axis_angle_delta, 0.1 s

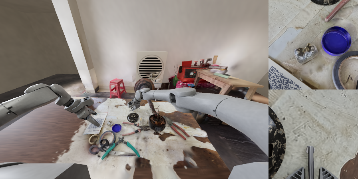R 550 46 22, 37 24 -90, 76 48 44, 19. L 300 327 153, 24 -35 -91, -83 -55 0, 119. Base. Camera -109 27 667, 87 0 -50, 0 -100 0

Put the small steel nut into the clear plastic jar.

right position: 0.0 -0.1 0.0; rotation: -0.68 -0.33 0.65 0.2; gripper: 2.0
left position: 0.0 0.0 0.0
base: 0.0 0.0 0.0
